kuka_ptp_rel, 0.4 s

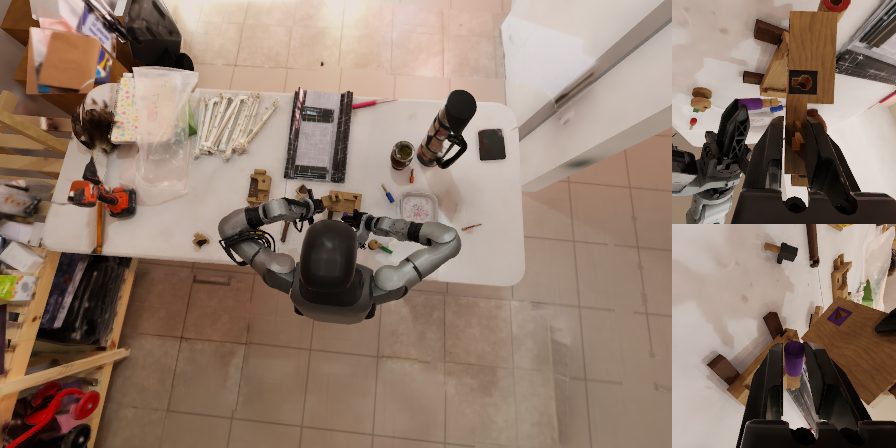R joints -86 -67 106 -27 -17 -1 2, 216 -12 92, 17 75 -64, 31 57 76, 16. L joints -69 72 -41 -40 96 -70 -5, 246 67 146, 38 -46 -80, 90 39 20, 14. Camera -8 -13 1044, 21 3 -98, 12 -99 -1

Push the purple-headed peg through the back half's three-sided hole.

R: PTP_REL {A1 0.76, A2 10.77, A3 1.88, A4 5.00, A5 -25.13, A6 -0.65, A7 -7.12}
R: GRIP(1.2)
L: PTP_REL {A1 -0.24, A2 0.20, A3 -0.60, A4 -0.14, A5 -0.44, A6 0.39, A7 -0.39}
L: GRIP(0.0)
